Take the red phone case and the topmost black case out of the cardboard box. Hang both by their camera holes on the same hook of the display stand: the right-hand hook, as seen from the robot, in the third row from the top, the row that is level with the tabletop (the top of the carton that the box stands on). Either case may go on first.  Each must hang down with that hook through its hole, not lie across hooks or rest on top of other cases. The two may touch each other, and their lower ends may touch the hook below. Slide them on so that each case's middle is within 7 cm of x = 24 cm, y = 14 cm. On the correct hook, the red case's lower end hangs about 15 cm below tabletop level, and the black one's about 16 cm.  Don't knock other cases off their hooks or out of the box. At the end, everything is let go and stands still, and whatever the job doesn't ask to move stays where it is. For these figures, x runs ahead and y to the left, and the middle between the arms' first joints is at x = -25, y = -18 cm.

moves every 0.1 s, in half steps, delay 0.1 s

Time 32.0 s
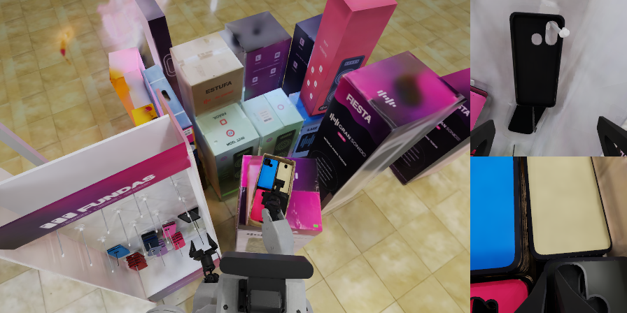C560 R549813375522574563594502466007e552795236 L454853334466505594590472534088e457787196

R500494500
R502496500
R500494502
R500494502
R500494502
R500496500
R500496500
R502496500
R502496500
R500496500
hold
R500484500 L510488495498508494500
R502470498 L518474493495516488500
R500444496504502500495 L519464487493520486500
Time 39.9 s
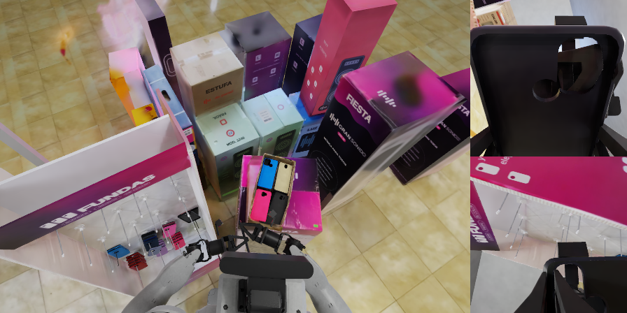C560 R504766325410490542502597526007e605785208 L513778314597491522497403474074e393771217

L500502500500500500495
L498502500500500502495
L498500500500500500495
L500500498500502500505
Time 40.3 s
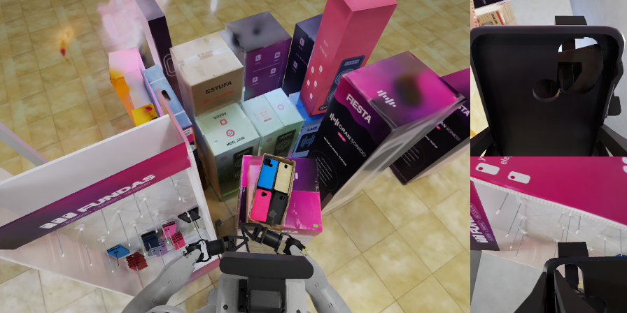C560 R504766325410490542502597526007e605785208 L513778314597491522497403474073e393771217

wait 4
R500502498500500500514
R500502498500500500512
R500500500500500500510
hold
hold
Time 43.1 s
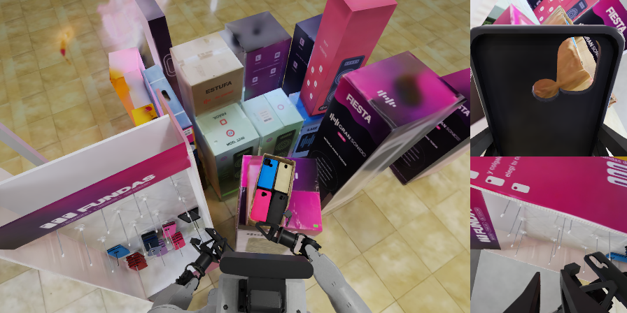C560 R519767325410492542503597526017e620777207 L483809322554521581564426476074e401764189

L458552503507468519500
L460552503507470519500
R500496500 L460554503507470519500e545516485
L458552505507468519500e547520490
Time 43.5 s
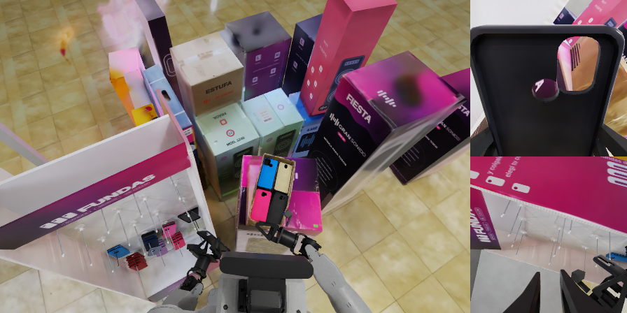C560 R519767326410491542503597526017e620777207 L474819324532522592578439488074e410767184

L458550505507468519500
Re510496505 L461546511509470519500
Re510494505 L463546511509470519500
L461548511507468519500
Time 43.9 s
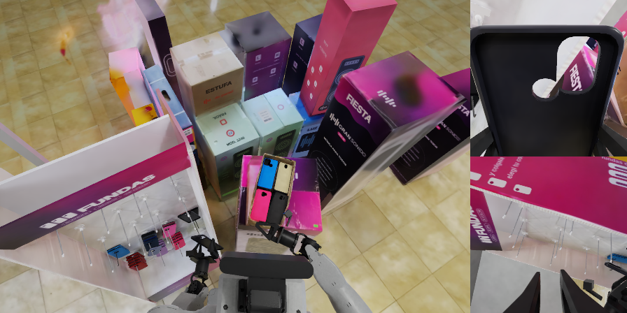C560 R519766326410491542502597526017e621777208 L465829325508519598587451502074e420771183

L463546511509468519500
L465544511509468519500
L465542513509468519500
L469536514509468519500
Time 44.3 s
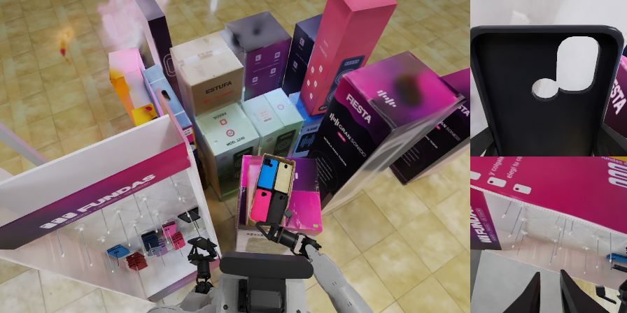C560 R519766326410491542502597526017e622776208 L457839326485513598592464519074e433777184

L487520511507482512500
L493516517502492504500
L485514519502494502500
L481516519502492504500e529514518
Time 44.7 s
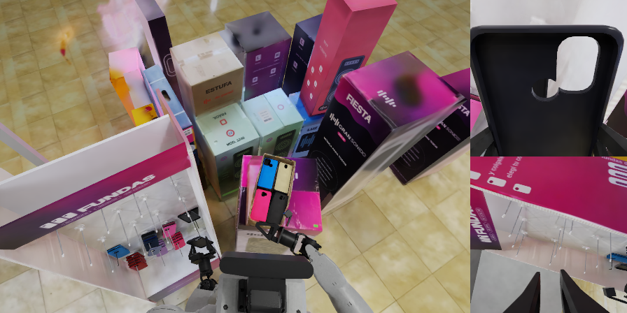C560 R519766326410491542502597526017e622776208 L454843329473508596591471528074e442781188

L485512519502494504500e531512516
L499508512
L497508510502496500500
L496506504
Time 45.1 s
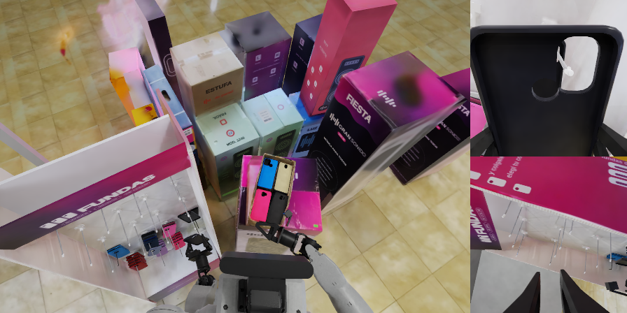C560 R519766326410491542502597526017e622776208 L450846332469506595591473531074e445784191

L499504508502498502500
L497504510502496502500
L495506512e529508510
L501502508e527506506
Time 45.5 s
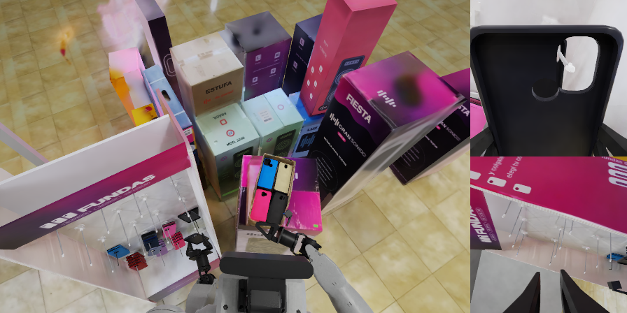C560 R519766326410491542502597526017e622776208 L449847334468505595591473532074e446785193

hold
hold
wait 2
L503510508498500502500
L505516518
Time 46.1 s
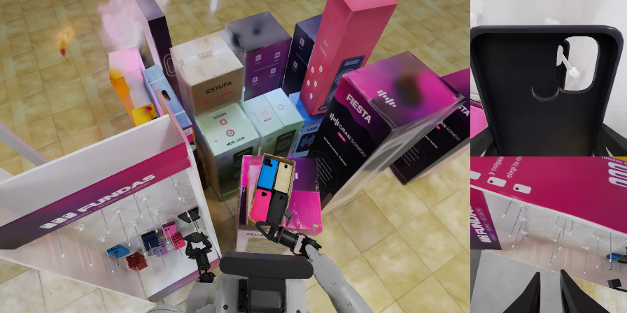C560 R519766326410491542502597526017e622776208 L448847335467504594590473533074e449786194

L506518526
L504514532
L497508536e518514529
L489502539e516512529
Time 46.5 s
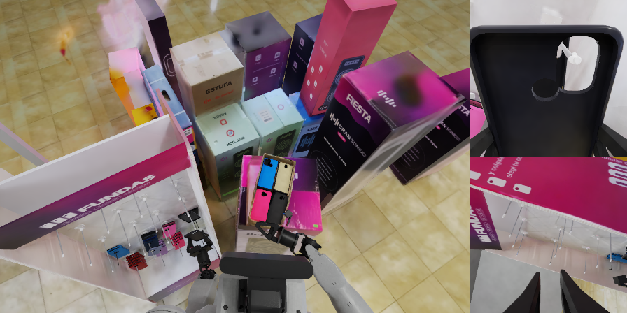C560 R519766326410491542502597526017e622776208 L449851339467505594591474533074e450787198

L485500541
L479498546
L474498550
L474496548
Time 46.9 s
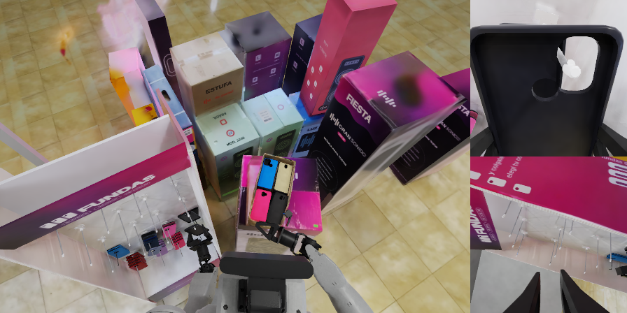C560 R519766326410491542502597526017e622776208 L448851346468505594591474533074e452790204

L479496540
L482502531
L486506525
L486508521e509506519
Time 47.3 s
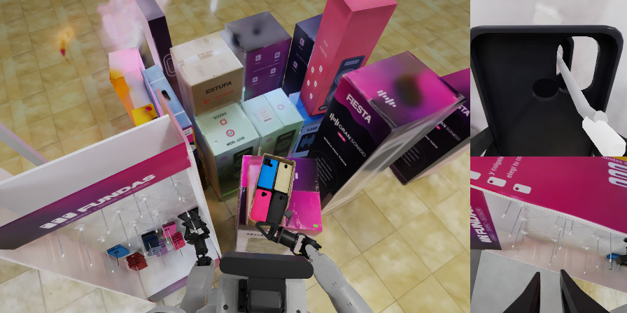C560 R519766326410491542502597526017e622776208 L445851354468505594591474532074e451791210

L487504519e511506517
L491502513
L499508508
L500512506
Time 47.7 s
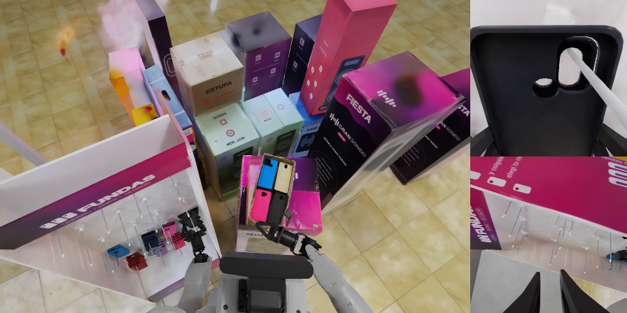C560 R519766326410491542502597526017e622776208 L440852357467504594591475533074e451792213

L498516504
L498510504
L498504504
hold
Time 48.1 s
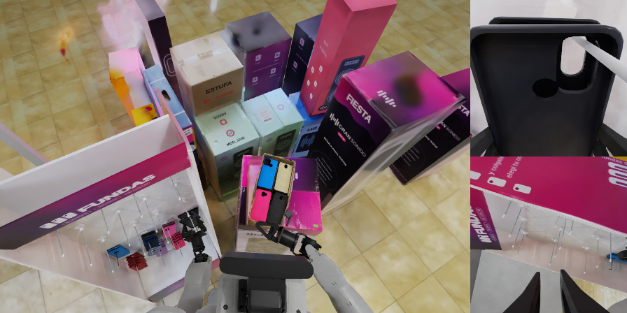C560 R519766326410491542502597526017e622776208 L440854357467505594591475533074e451793215

hold
hold
hold
L502500500500498500516
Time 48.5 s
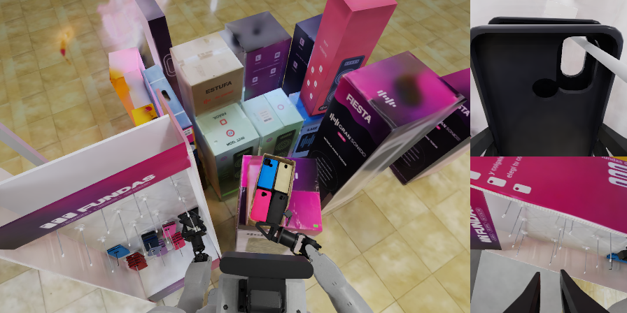C560 R519766326410491542502597526017e622776208 L440854357467505594591474533074e452793215

L502500500500498500516
L500500500500500500512
L500500500
hold
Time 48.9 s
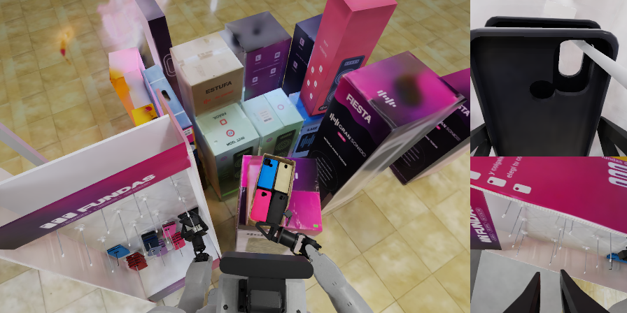C560 R519766326410491542502597526017e622776208 L441854358466505594590474534088e452793215

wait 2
L505500484
L513500465
L524502444
L533508427
L524510446
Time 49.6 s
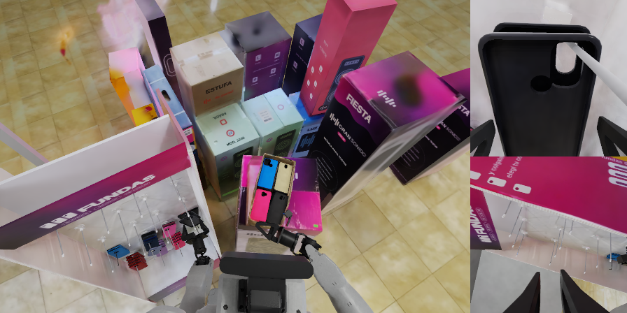C560 R519766326410491542502597526017e622776208 L443853352466504594591474534088e453792211

L521508454
L517500461
L519496462
L514502469
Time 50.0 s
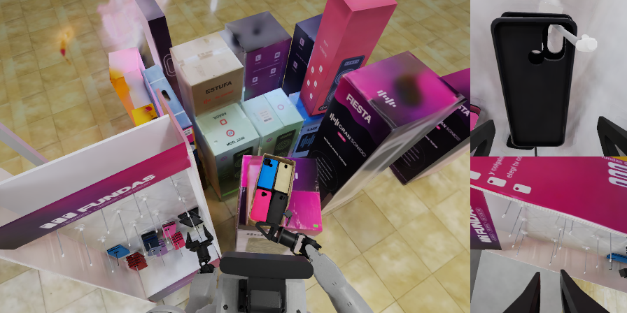C560 R519766326410491542502597526017e622776208 L448854344467504594591474533088e455790204

L510506469
L508502475
L510502477
L510500479
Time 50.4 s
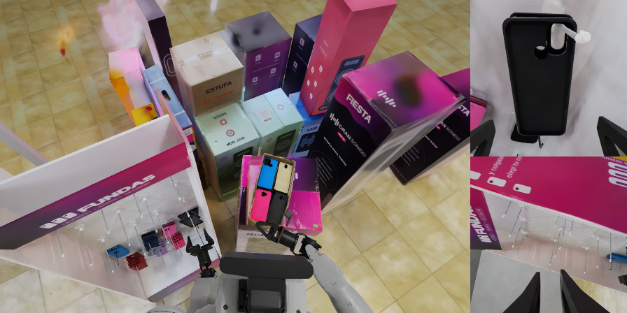C560 R519766326410491542502597526017e622776208 L449854339466505594591474534088e456788200

L511500481
L507500485
L507502485
L507500483
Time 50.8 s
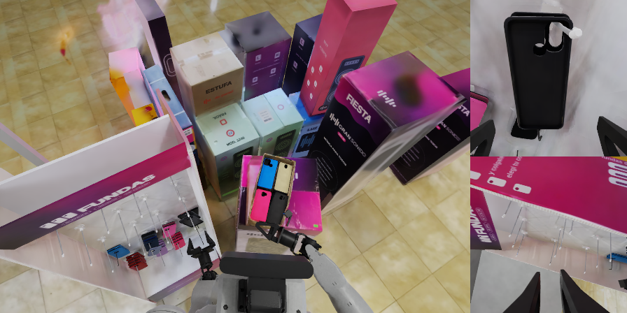C560 R519766326410491542502597526017e622776208 L450854337466505594591474534088e456788198

L505500488
L503502492
L502502496
L502502496
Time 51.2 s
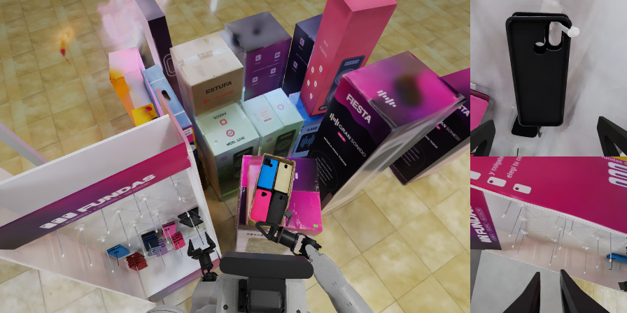C560 R519766326410491542502597526017e622776208 L451854336466505594591474534088e456787197

L502500496
L502502496
hold
hold
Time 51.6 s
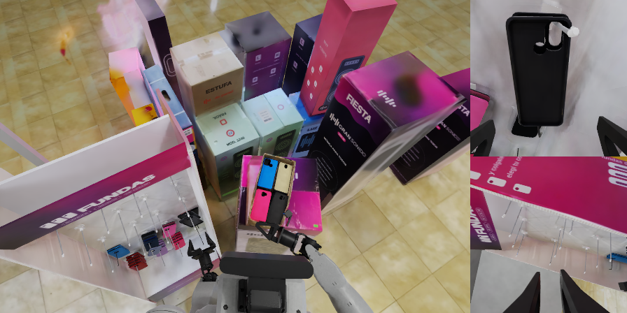C560 R519766326410491542502597526017e622776208 L451854335466505594591474534088e457787197

hold
hold
hold
hold
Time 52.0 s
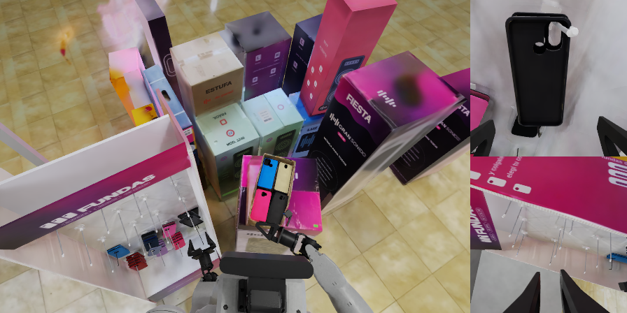C560 R519766326410491542502597526017e622776208 L451854335466505594591474534088e457787197

hold
hold
hold
hold
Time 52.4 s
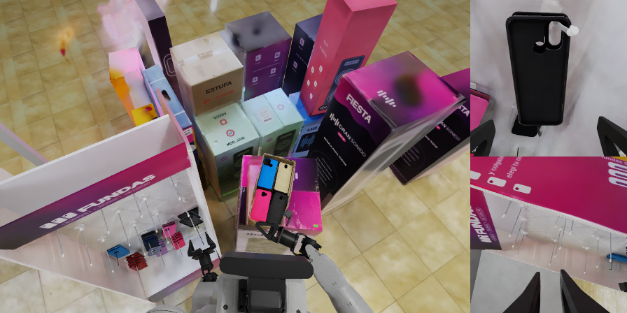C560 R519766326410491542502597526017e622776208 L451854335466505594591474534088e457787197

done
